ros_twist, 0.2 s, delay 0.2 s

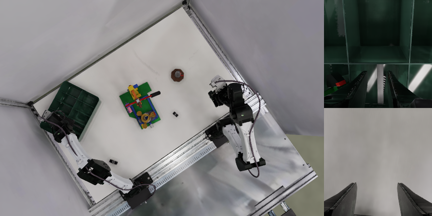R 189 -334 220, 66 6 -75, 10 -100 1, 49. L 520 420 70, 43 25 -87, 49 -87 0, 21. Camera 205 -15 1425, 6 -4 -100, -56 -83 0

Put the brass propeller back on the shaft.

right_twist: {linear: {x: 0.000, y: 0.000, z: 0.000}, angular: {x: 0.00, y: 0.00, z: 0.00}}
right_gripper: {position: 0.049}
left_twist: {linear: {x: -0.008, y: -0.003, z: 0.137}, angular: {x: 0.00, y: 0.01, z: 0.00}}
left_gripper: {position: 0.021}
